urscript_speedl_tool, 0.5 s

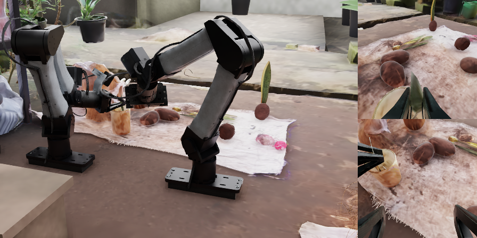R -102 376 1184, -10 59 80, 99 -2 14, 79. L -196 404 1284, 86 21 47, 48 -2 -87, 15. Camera 524, 0 34 94, 100 -1 0

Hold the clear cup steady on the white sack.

speedl(in_tool([0.000, 0.000, 0.000, 0.00, 0.00, 0.00]), a=5) # right
rq_move(52) # right
speedl(in_tool([0.000, -0.001, 0.000, 0.00, -0.01, -0.02]), a=5) # left
rq_move(187) # left
